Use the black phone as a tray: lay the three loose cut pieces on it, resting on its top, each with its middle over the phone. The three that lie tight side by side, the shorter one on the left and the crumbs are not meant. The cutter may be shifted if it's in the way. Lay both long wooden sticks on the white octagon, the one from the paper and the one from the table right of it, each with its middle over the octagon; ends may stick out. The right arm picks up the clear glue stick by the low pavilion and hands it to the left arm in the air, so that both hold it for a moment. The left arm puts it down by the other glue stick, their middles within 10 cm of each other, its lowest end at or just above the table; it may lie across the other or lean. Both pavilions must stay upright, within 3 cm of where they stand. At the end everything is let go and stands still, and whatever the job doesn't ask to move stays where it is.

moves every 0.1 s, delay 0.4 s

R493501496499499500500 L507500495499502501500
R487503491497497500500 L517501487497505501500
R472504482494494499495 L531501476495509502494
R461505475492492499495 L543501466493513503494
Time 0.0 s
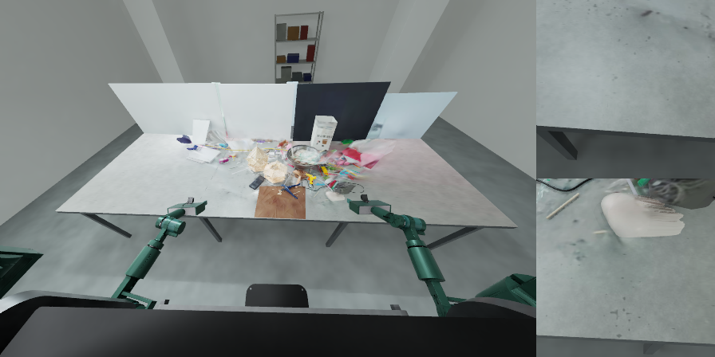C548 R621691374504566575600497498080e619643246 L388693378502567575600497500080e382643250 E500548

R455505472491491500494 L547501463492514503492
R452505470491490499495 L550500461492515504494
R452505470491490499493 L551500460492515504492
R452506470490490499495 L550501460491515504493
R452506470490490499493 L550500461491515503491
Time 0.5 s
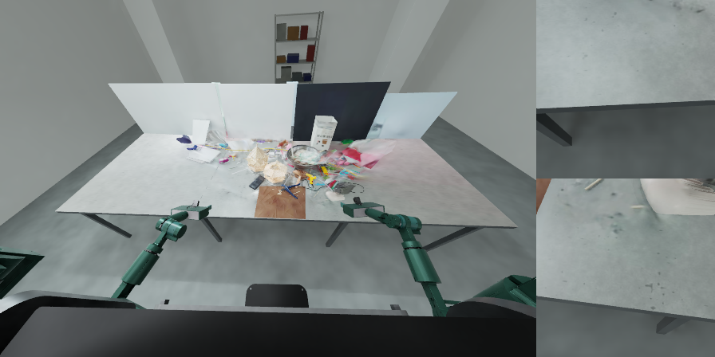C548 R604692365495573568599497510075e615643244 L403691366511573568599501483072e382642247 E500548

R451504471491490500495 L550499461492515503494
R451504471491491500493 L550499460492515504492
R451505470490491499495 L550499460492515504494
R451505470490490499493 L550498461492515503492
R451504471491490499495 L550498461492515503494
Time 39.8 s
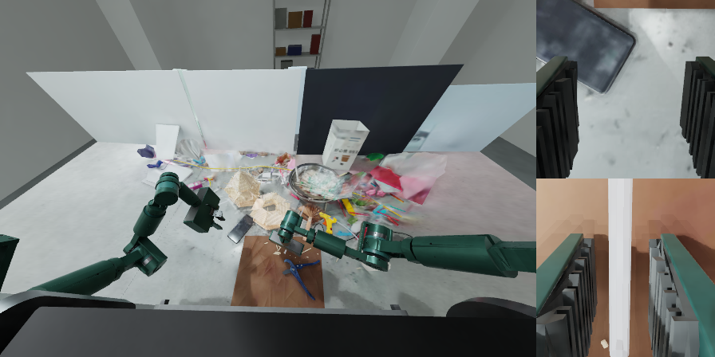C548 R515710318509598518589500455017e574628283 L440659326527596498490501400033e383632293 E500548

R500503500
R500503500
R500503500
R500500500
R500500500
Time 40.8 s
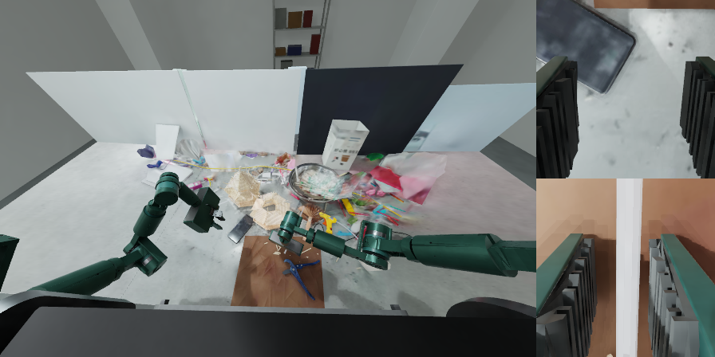C548 R516712318510598519589500455017e574628284 L440659326527596498490501400033e383632293 E500548

R500501500500500500490
R500500500500500500494
R500500500500500500494
R500501500500500500494
hold
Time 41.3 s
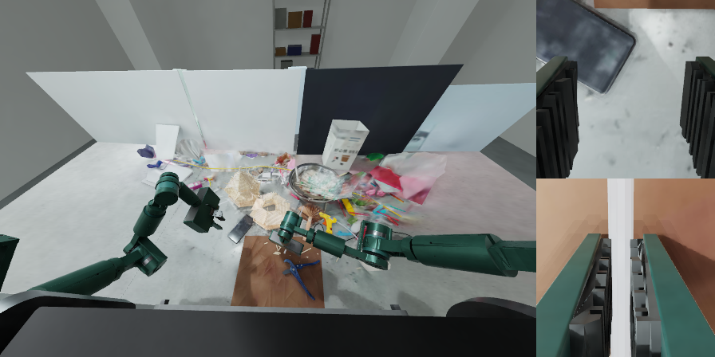C548 R516712318509598519589500455007e574628284 L440659326527596498490501400033e383632293 E500548

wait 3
R500495499
R499489499
R498485496499500500494
R496482492498500501494
R491480484497500502494
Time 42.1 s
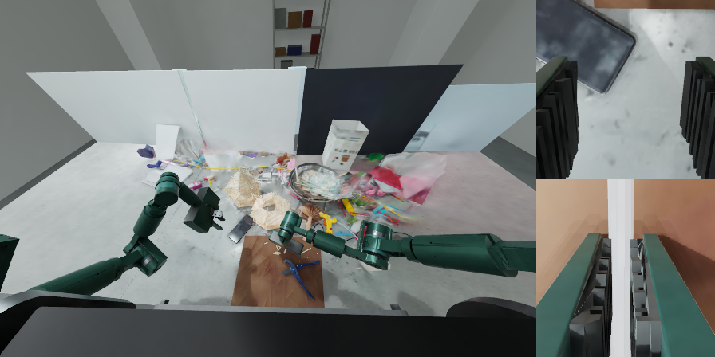C548 R516711318509598519589500455007e574628284 L440659326527596498490501400033e383632293 E500548

R487479477495500502494
R487473476495500502494
R487467476496499502494
R493459484
R498451491499498501494e496492512
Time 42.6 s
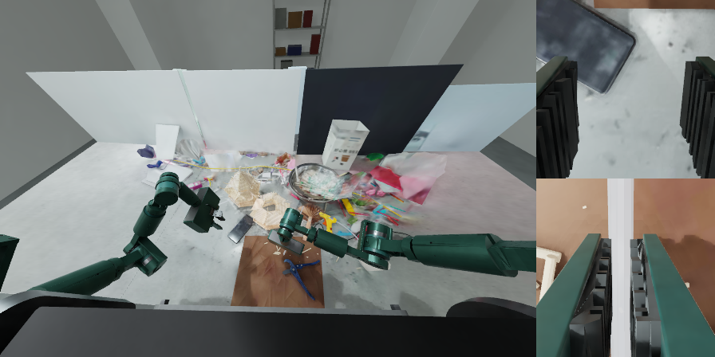C548 R513702312508599514589499455007e574628284 L440659326527596498490501400033e383632293 E500548

R500449494e494489515
R501449494501498500494
R502456500501496500494
R504462506500494500494
R504478508500483500494
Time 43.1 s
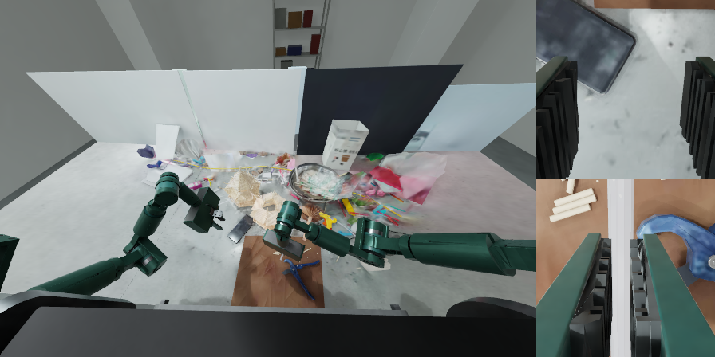C548 R510679303505599509590499457007e571625286 L440659326527596498490501400033e383632293 E500548

R502491507500473500494
R503497508500471500494
R503498509500470500494
R504499510500470500494 L508500500
R504500511500470500494 L516500500
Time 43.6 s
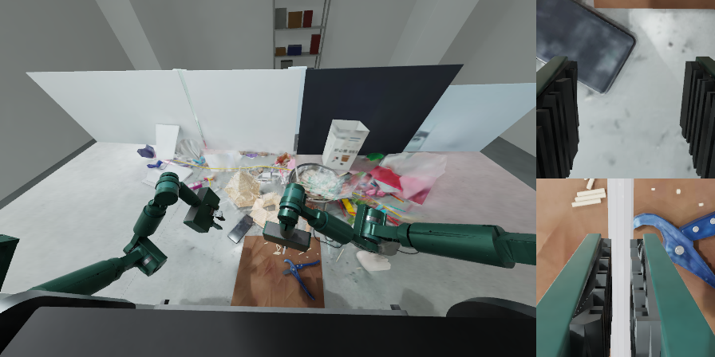C548 R511663304503599510598499482007e570619294 L440659326527596498490501400033e384632293 E500548

R504502511500470500494 L527499500
R505502512500470500494 L536499500
R505502513500470500494 L539499500
R505503513500470501494 L537499500
R506503513500470501494 L538499500
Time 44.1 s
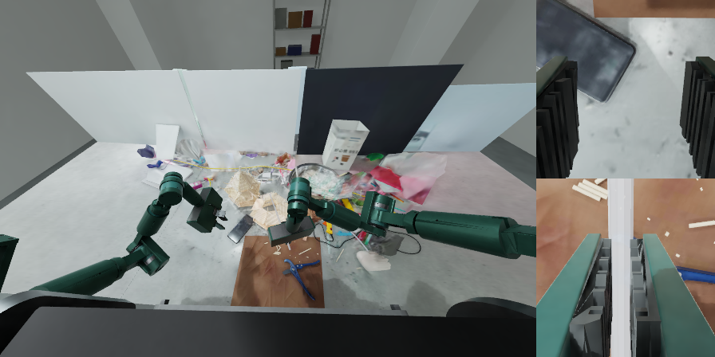C548 R512663309496599510592500539007e579615304 L446659325526596498490500400033e389631294 E500548

R506503513500471500494 L538499499
R505503512501471500494 L537499499
R505503513501470500494 L538499500
R504503511500474500494 L538498500
R504502510500478500494 L537498500
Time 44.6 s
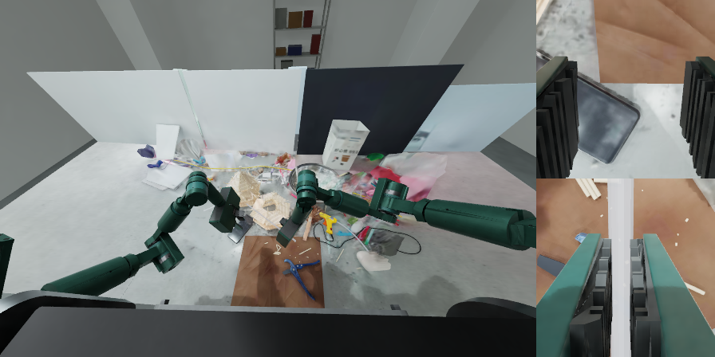C548 R515664315490599506555500584007e588610312 L466659325526596498490500400033e403629296 E500548

R503501507500485500494 L527499500
R502501505500491500494 L517499500e507491509
R501501502500496500494 L508500500e500494509
hold
hold
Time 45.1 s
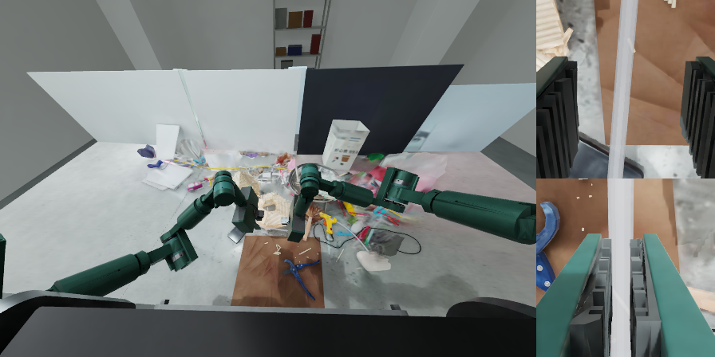C548 R517665320489599502513500599007e593605317 L485658324527596498490500401033e415625298 E500548

hold
L501506498500500501494
L503512496499500501494
L504515497499500501493
L504516498500501500494e493502501
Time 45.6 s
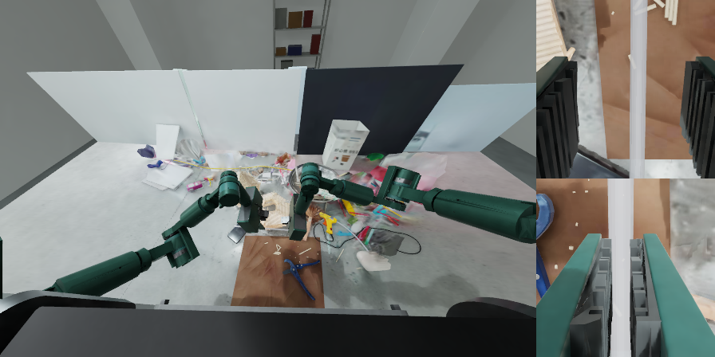C548 R517665321489599501510500600007e594604318 L487658324527596498490501401033e416624300 E500548

L503514498500501500494e491501503
L502513499
L502507500500500500477
L500502500500500500478
L500500500500499500487
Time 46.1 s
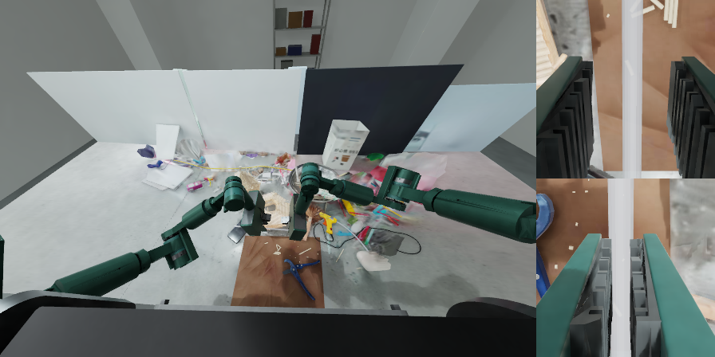C548 R517665321489599501510500600007e594604318 L489664323526597497489500401023e416624299 E500548

L500500500500500500494
L500500500500500500494
L500500500500500500494
hold
hold
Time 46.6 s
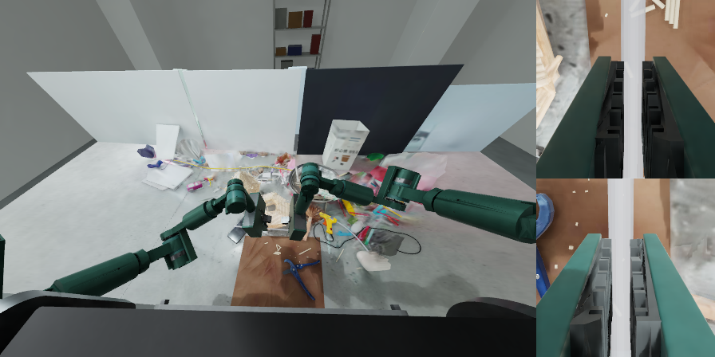C548 R517665321489599501509500600007e594604318 L489667323525597497489500401006e414625299 E500548

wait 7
R500500500500500500518
R500500500500500500518
R501493500500500500512 L491501501
R502485500 L483501502
R508486499499506500500 L464505501e466508500
R513490498499512500500 L449509500e453512495
R520502495499523499500 L442516498500498500494
R526512494498532499500 L443520495
R529518493498534499500 L443523498
